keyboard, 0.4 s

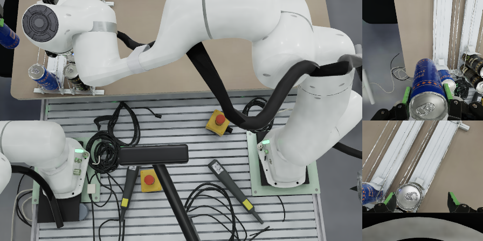R -309 809 421, -15 93 35, 91 -1 42, 80. L -520 717 444, 1 100 0, 100 -1 4, 52. Camera 992, 1 97 23, 100 -1 0

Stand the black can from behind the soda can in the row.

R> a13 s3 L> a9 r1 w3 x39
